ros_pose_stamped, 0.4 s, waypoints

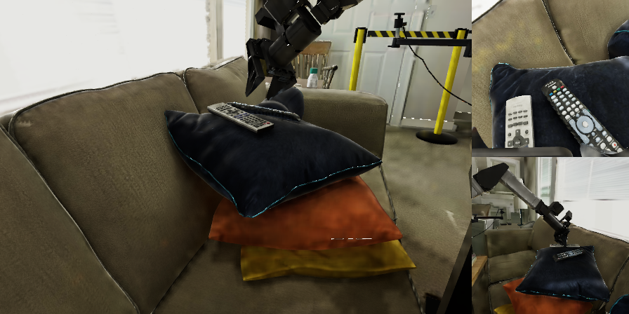R 610 111 -46, 73 -15 -66, -40 -88 -24, 65. Camera 255 779 112, 49 -78 -40, -84 -54 1
pose: {position: {x: 0.6099, y: 0.1108, z: -0.0463}, orientation: {x: -0.879, y: 0.240, z: -0.410, w: 0.024}}
gripper: {position: 0.0648}

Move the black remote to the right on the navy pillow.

pose: {position: {x: 0.6139, y: 0.0737, z: -0.0421}, orientation: {x: -0.893, y: 0.114, z: -0.427, w: 0.084}}
